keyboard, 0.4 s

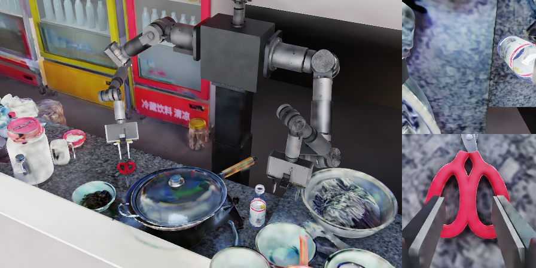R -365 1322 1746, 12 81 -57, -98 0 -21, 29. L 309 1124 1261, -3 100 -1, -89 -2 46, 80. Camera 1381, 0 56 83, 100 0 0

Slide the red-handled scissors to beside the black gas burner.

R> f5 s1 e1
